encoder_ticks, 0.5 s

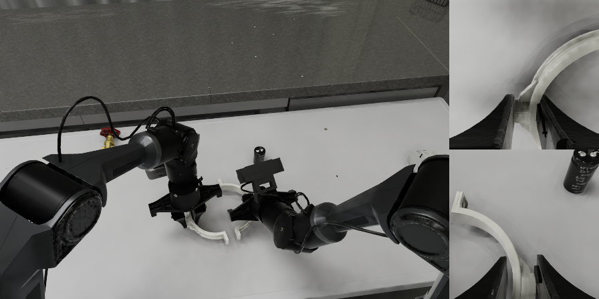R joints 47 103 -33 54 -30 -26, 321 -77 33, 71 17 -68, 24 -97 0, 19. L joints -37 114 -79 -3 59 -50, 283 63 29, -6 0 -100, 24 -97 -1, 17. Camera -106 18 709, 64 -5 -76, -10 -100 -1
2579,3215,1668,2668,1702,1751,19,1628,3350,1148,2015,2720,1484,17

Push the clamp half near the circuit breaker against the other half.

2573,3234,1669,2605,1698,1790,14,1627,3365,1136,2016,2719,1502,12
